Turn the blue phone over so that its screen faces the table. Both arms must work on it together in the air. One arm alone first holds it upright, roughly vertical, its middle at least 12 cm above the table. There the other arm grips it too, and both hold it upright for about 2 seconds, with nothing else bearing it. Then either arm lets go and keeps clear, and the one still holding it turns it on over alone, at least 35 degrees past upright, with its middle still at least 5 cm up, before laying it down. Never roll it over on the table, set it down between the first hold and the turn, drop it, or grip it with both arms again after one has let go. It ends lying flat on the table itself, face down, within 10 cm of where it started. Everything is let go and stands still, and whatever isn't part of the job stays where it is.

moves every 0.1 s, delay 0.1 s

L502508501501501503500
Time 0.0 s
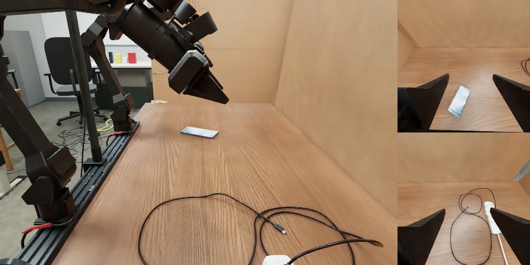C523 R513528359577564502502500400086 L512528482577564502501502400086

L506530505505503511500
L508559511510506522500
L505583515512510531500
L496596517511514536500
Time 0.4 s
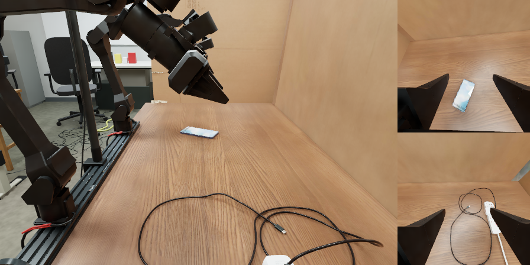C523 R513528359577564502502500400086 L514548486558582504491512401086

L485599517508517538500
L474592515505518538500
L469577512501517534500
L470557508498513526500
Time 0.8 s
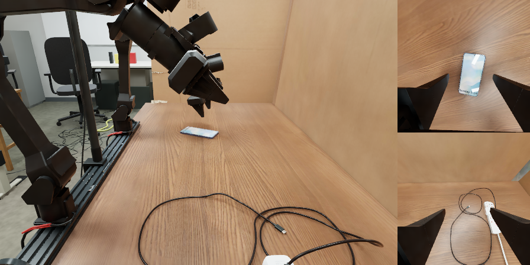C523 R513528359577564502502500400086 L504584492511599503462507408086

L480534505498508516500
L491513501499503506500
L499503500
hold
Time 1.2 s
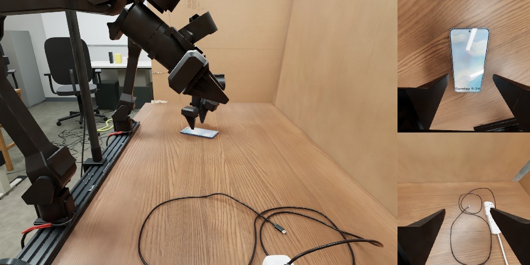C523 R513528359577564502502500400086 L499593493497600501455499411086

hold
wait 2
L501504501500500499500
L501509502499499497500
L501512502499500497500
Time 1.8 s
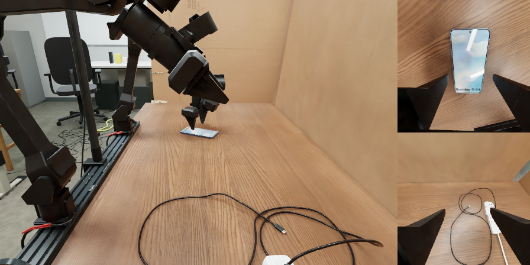C523 R513528359577564502502500400086 L499595494499600501455500410086

L501512501
L500511500
L499512500
L500509500
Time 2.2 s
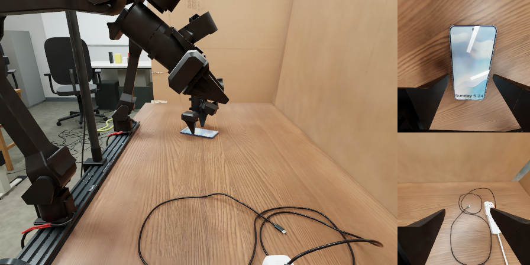C523 R513528359577564502502500400086 L499600494500600500455500410086

L500507500
L499504500500500500460
L499502500500499500460
L500501500500500500460
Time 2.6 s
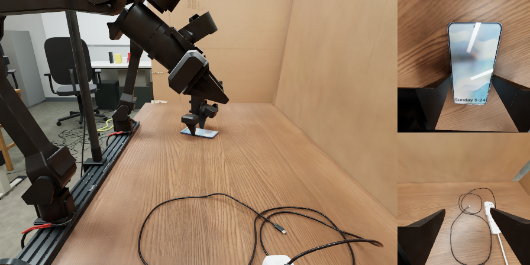C523 R513528359577564502502500400086 L499601494500600500455500410072

L499500500500500500460
L499492497500500498460
L498483494499500496460
L497477485498501490490
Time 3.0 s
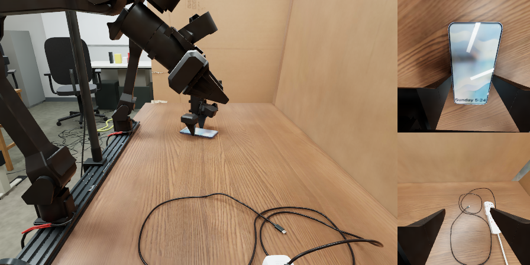C523 R513528359577564502502500400086 L499598493503600500455501411072

L496476478498502485490
L495478472497503482490
L495479471496504480490
L494480471494505480490
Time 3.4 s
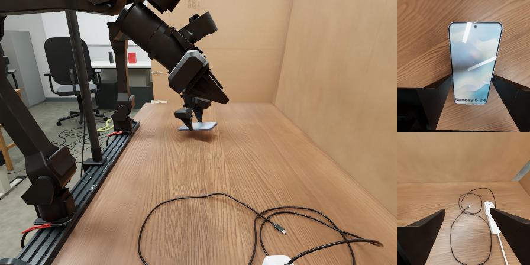C523 R513528359577564502502500400086 L497589483526597495453508412072

L494479471494505480490
L494479471493505481490
L495480470493506481490
L495480471492507482490
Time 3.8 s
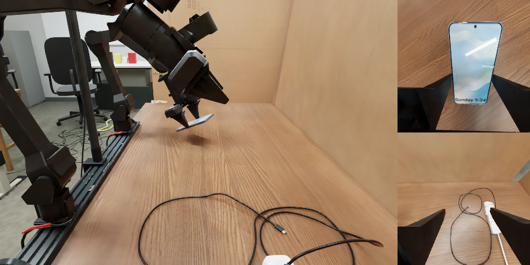C523 R513528359577564502502500400086 L495582471549585484450513414072

L494480471491507482490
L494479471491508483490
L494479471491508483490
L494479471490509483490
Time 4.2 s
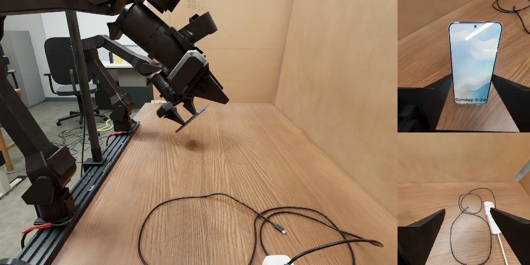C523 R513528359577564502502500400086 L493573458567566467444516419072

L494480472490509484490
L494480472489509485490
L493479472489510485490
L493480472489510485490
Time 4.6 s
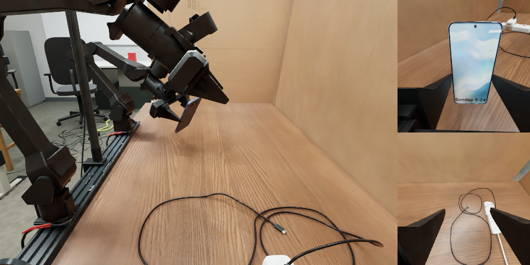C523 R513528359577564502502500400086 L491567449573548451438516423072

L493479472489510485490
L493479472489511486490
L492479472488512486490
L493479472488512486490
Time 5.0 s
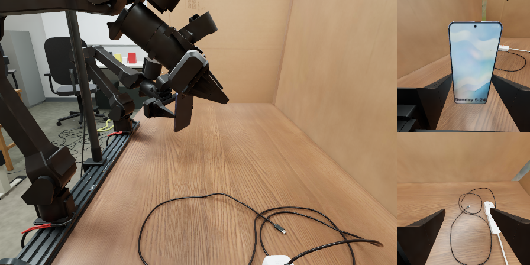C523 R513528359577564502502500400086 L489559437571525435430517430072

L493480472488511487490
L494483478491509490490
L495487484493507492490
L498494492497504496490
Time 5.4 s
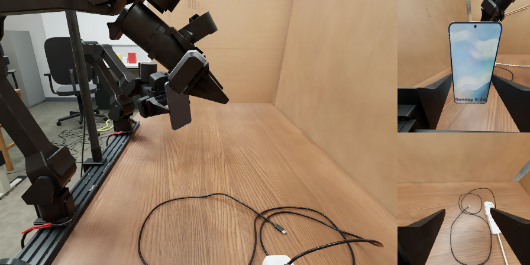C523 R513528359577564502502500400086 L487553428564505424424519437072

L499497498
hold
hold
hold
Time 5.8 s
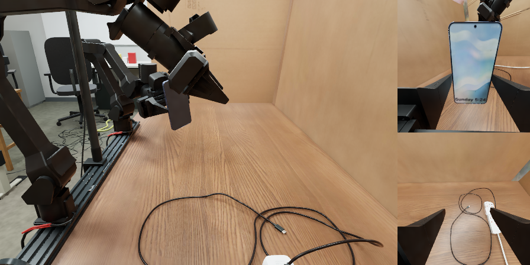C523 R513528359577564502502500400086 L486553427563504423424519438072

hold
hold
hold
hold
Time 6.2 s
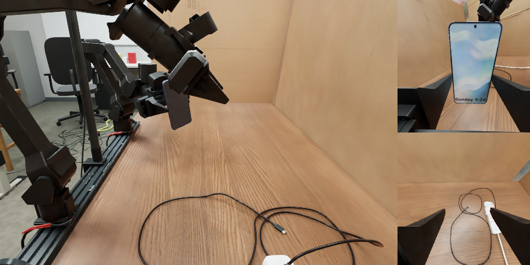C523 R513528359577564502502500400086 L486552427563504423424519438072

R500501502501500501500
R501502507504500502500
R502503513508500504500
R501506520511500507500
R501509527514501510500
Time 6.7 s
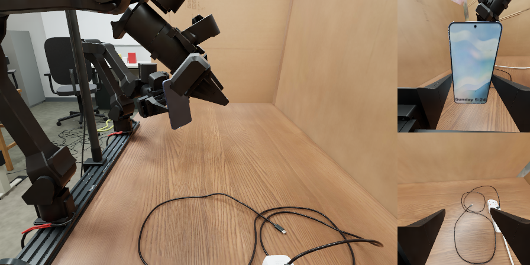C523 R513530363573568508502509400086 L486552427563504423424519438072

R500510532517502513500
R498511536519502515500
R495512540519503518500
R492513543518505521500
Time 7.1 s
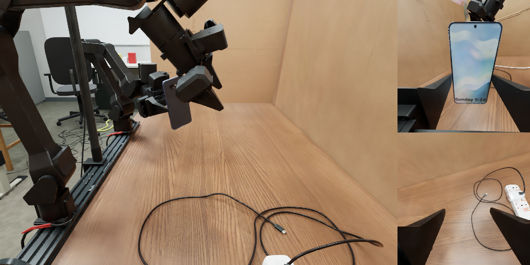C523 R512535380556580524492534407086 L486552427563504423424519438072

R489513545518506523500
R486512545517507524500
R483512545515508526500
R480511543512509527500
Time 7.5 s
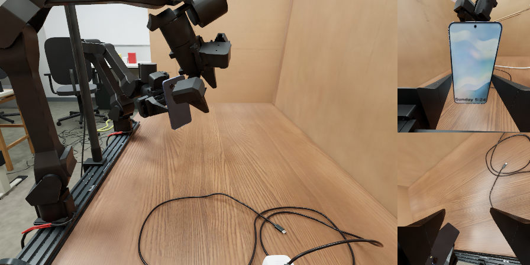C523 R506539396533587536471546416086 L486552427563504423424519438072

R478510541510510527500
R476509538507511526500
R476509535505511526500
R477507531503510524500
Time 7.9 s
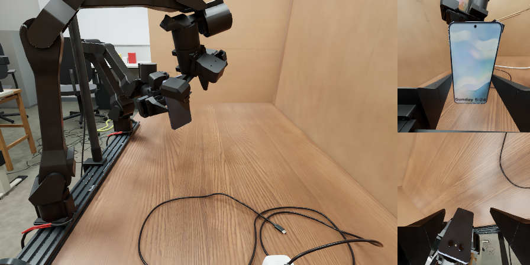C523 R496543413504591542440535428086 L486552427563504423424519438072

R479505527501509521500
R481504522500508518500
R483503518499506515500
R488502512499505511500
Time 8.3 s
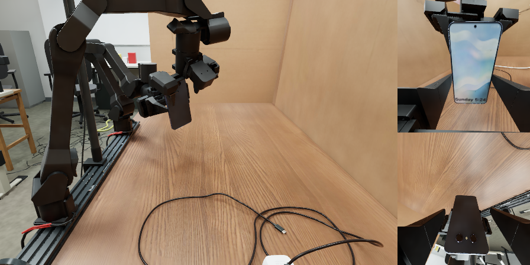C523 R489545421488590541427520435086 L486552427563504423424519438072

R493501507499503506500
R497501503
hold
hold
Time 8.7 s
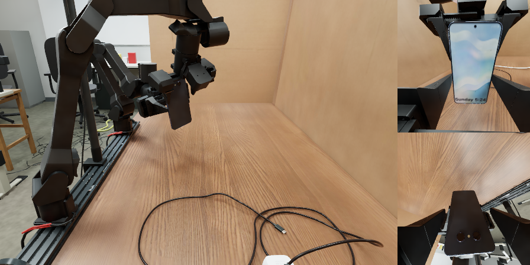C523 R487545422484590541425516436086 L486552427563504423424519438072

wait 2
R500499502502501499500
R500499504503501497500
R499499505503501497500
R498499505
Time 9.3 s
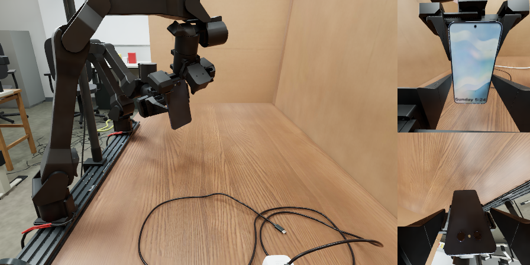C523 R487545424487589544424520437086 L486552427563504423424519438072

R498500504
R497500503
R497500503
R497499503
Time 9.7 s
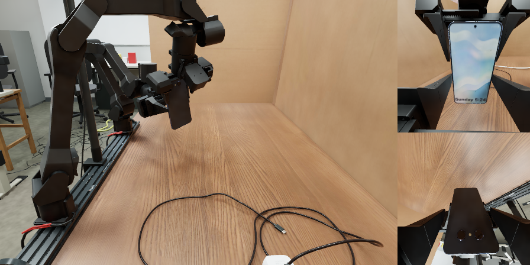C523 R486545425487589544424520438086 L486552427563504423424519438072

R497500504
R497500504
R497500503
R498499502
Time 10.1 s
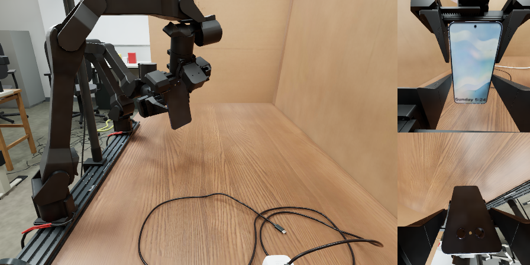C523 R485545427487589544424520438086 L486552427563504423424519438072

R499499501499500499460
R500500501499500500460
R501500500500500500460
R501500500500500500460
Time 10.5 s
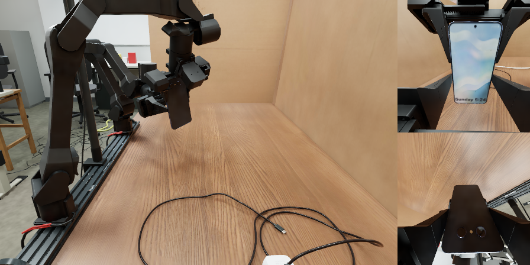C523 R485545427488589544424520438071 L486552427563503423424519438072

R500500500500500500460
R500500500500500500460
hold
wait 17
L500500500499500500515
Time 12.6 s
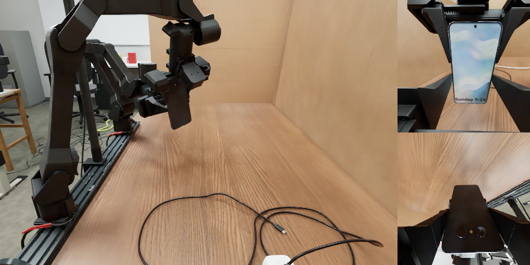C523 R485545427488589544424520438071 L486552427563504423424519438072

L499500500500500500515
L496497505500499500514
L492493509500498500500
L491489516500494506500
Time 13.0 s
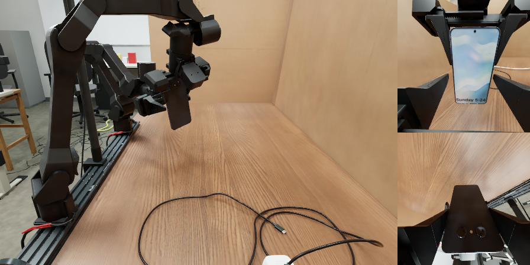C523 R485545427488589543424520438071 L485550429564502423424519438085

L491485521501490511500
L493481527501487512500
L496480531501485511500
L499478533501484510500
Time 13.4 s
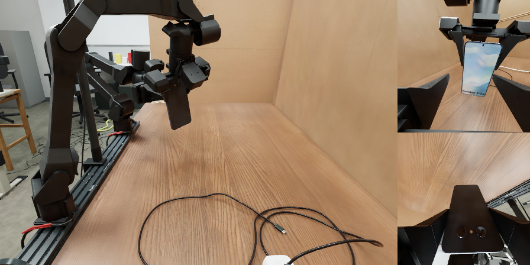C523 R485545427488589543424520438071 L482542440576515437435509424085

L501479533501484509500
L503479534500483508500
L504479533500483507500
L506478534500482507500
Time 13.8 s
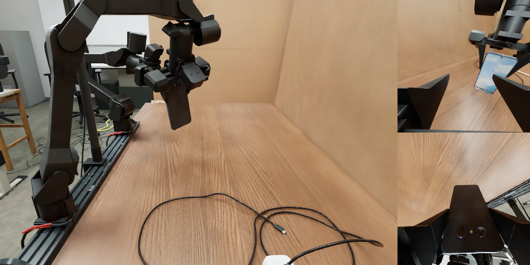C523 R485545427488589543424520438071 L483534452586523454451504413085

L507479534500482506500
L507478534500482506500
L507480534500482506500
L508479535500482505500
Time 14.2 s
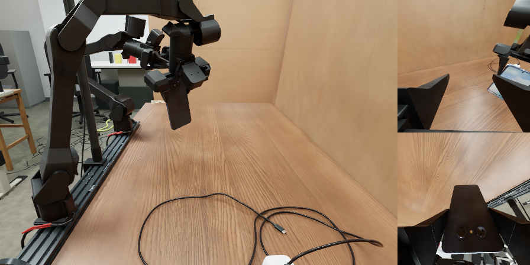C523 R485545427488589543424520438071 L485524466593529476474502403085

L509480535500482505500
L508483530499485504500
L506486524499488503500
L504493513500494502500
